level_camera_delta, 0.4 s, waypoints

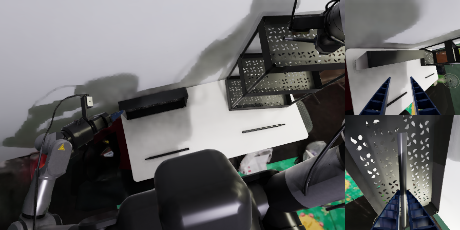R 454 594 387, 21 94 27, 10 -29 95, 12. L -226 863 221, 55 60 58, 73 -68 1, 37. Camera 1160, 0 97 24, 100 0 0

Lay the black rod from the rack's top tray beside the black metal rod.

R499477491500500500488 L500500500500500500499
